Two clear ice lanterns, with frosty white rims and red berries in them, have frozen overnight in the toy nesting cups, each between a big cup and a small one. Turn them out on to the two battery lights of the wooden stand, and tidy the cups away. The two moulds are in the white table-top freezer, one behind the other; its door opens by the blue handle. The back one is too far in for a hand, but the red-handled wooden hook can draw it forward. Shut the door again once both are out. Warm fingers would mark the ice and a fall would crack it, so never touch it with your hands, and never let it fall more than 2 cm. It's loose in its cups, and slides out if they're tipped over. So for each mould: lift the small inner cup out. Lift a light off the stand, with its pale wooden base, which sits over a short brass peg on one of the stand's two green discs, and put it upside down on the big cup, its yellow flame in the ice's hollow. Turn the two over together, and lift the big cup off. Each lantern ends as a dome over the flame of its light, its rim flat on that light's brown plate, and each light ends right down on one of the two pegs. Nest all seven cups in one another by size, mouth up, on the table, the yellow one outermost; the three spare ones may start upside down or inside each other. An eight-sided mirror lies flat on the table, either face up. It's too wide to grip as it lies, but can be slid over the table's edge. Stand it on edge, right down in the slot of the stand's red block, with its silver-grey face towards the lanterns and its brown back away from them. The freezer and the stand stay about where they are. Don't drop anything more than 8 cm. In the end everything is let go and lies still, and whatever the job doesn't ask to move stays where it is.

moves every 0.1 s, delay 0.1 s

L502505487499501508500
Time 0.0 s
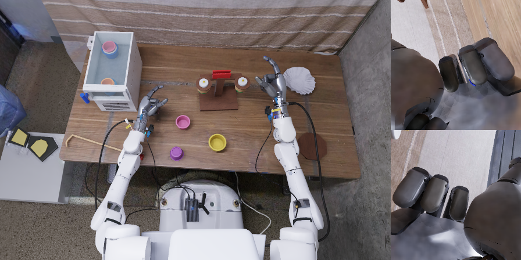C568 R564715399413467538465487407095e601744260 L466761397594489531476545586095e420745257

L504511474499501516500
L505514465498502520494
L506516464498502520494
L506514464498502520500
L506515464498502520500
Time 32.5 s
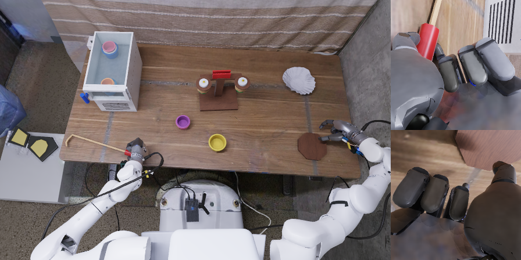C568 R656790361458591499461481410054e625710273 L422799338423562518527506596025e390720231

R502499500
hold
R500502499
hold
hold
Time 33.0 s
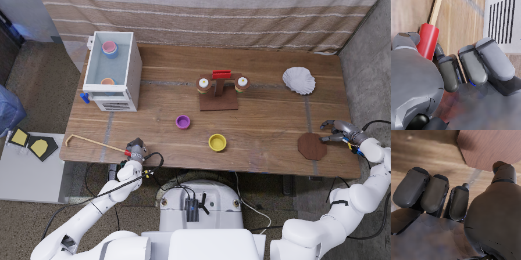C568 R657790361459591499461481410054e625710273 L422799338423562518527506596025e390720231

hold
hold
hold
R500500500500500500500 L496499500500501500490
L493497501500503500490
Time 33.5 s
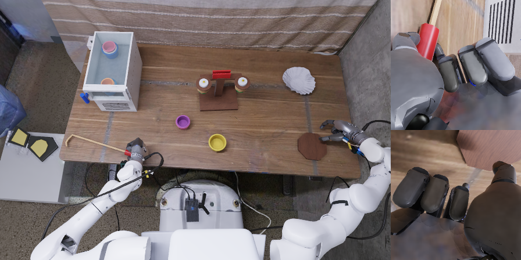C568 R657790361458591499461481410054e625710273 L421799338424562519528505596025e389718231

L487496502500505501490
L483496503500507501490
L479498503500510501490
L476499503500513501490e493479490
L475500502500514501490e496485487
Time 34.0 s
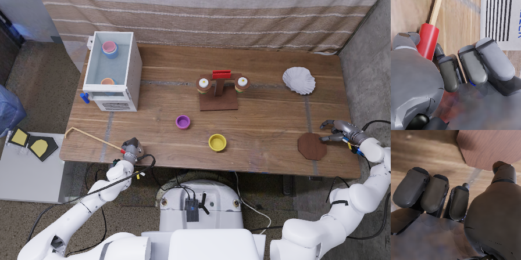C568 R657790361458591499461481410054e625710273 L414798341429562533545505589025e386709229

L474500502500512501490
L474500503500512501490
L474500503499513501490
L474500503499513501490e500498494
L474499504500513501490e502504494
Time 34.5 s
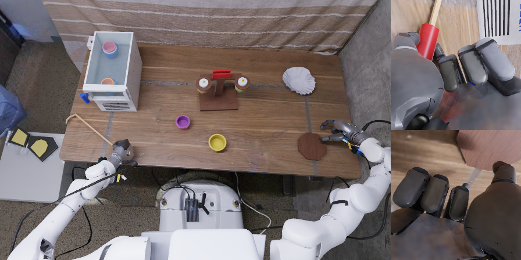C568 R657790361458591499461481410054e625710273 L404799342439562549566506575025e384703227

L476499505500512500490
L475497507501512501490
L475497506501513501490
L476499505500513500490e500503507
L483499504500507501490e502510502
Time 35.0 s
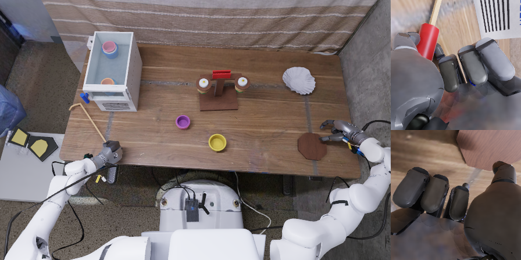C568 R657790361458591499461481410054e625710273 L394798343451562561581506559025e384702229

L487498505501505500490
L490497506501507499490
L486498505500507500490
L490497505500505501490e502509504
L492498504501504501490e504513501
